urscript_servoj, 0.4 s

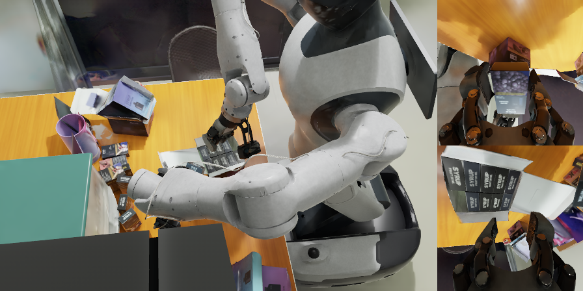R joints 41 -87 -34 -120 -10 -3 56, 312 7 191, 36 4 -93, 80 51 33, 48. L joints -26 -61 50 -78 -118 55 -31, 404 140 157, -29 -41 -86, 84 -54 -3, 55. Camera 353 634 1155, -4 -54 -84, -99 10 -1
servoj([0.7215, -1.5124, -0.5888, -2.0966, -0.1744, -0.0596, 0.9741]) # right
rq_move(153) # right
servoj([-0.4538, -1.0635, 0.8666, -1.3696, -2.0612, 0.9542, -0.5429]) # left
rq_move(139) # left

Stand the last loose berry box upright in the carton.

servoj([0.7682, -1.3736, -0.6500, -2.2328, -0.4889, -0.0144, 0.7809]) # right
rq_move(150) # right
servoj([-0.5067, -1.1147, 0.9651, -1.3726, -2.0998, 0.9027, -0.5929]) # left
rq_move(222) # left
